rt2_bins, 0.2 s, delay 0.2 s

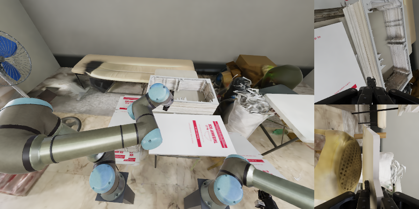R 112 -741 -132, 94 -21 -29, 28 -5 96, 10. L 414 -19 377, 61 -24 -75, 69 -29 66, 0. Camera -124 37 912, 69 4 -72, 7 -100 2

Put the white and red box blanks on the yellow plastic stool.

0 125 128 119 127 123 127 255 128 128 128 128 128 128 255
